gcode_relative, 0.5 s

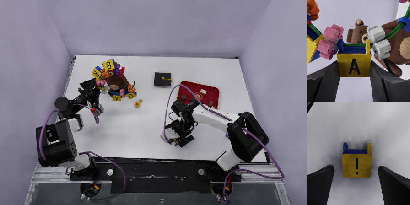R 168 -119 32, -26 32 -91, 78 62 0, 68. L 370 281 222, 67 -74 7, -11 -19 -97, 43. Camera -172 12 949, 52 0 -86, -1 -100 0

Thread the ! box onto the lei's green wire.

T1 G91 G1 X-0.1 Y-0.4 Z-8.1 A0.0 B0.0 C0.0 S68.5
T2 G91 G1 X0.0 Y0.0 Z0.0 A0.0 B0.0 C0.0 S0.0
